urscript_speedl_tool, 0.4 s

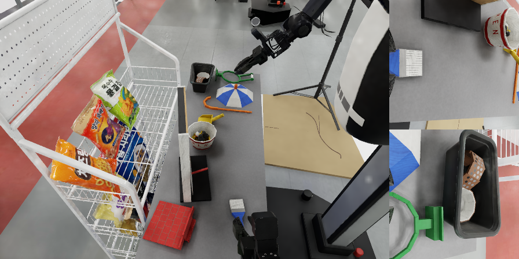R 208 685 1089, -73 68 8, 11 0 99, 25. L 139 690 307, -4 58 81, 100 0 5, 30. Camera 763, -1 71 70, 100 1 0

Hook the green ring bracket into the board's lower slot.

speedl(in_tool([-0.029, 0.104, 0.004, 0.01, 0.01, -0.01]), a=5) # right
rq_move(189) # right
speedl(in_tool([0.000, 0.000, 0.000, 0.00, 0.00, 0.00]), a=5) # left
rq_move(174) # left
